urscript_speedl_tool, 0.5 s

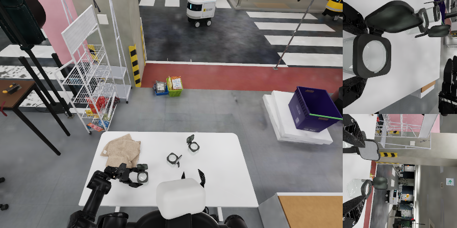R 151 1093 473, -17 -5 98, 98 -7 17, 92. L -175 1210 452, 86 50 2, 3 -1 -100, 73. Camera 1251, 1 75 66, 100 -2 0

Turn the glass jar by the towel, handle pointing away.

speedl(in_tool([0.000, 0.000, 0.000, 0.00, 0.00, 0.00]), a=5) # right
rq_move(0) # right
speedl(in_tool([-0.001, -0.001, 0.001, -0.03, 0.00, 0.03]), a=5) # left
rq_move(83) # left
